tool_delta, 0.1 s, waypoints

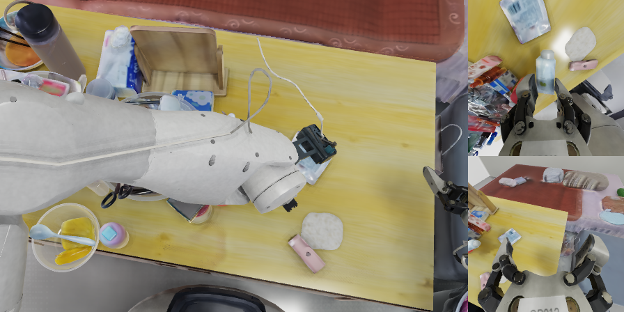R 388 653 220, -10 29 95, 99 -1 10, 126. L 89 763 198, 21 97 13, 57 -1 -82, 34. Camera 890, 0 94 33, 100 0 0

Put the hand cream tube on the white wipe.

L512526555495501522466
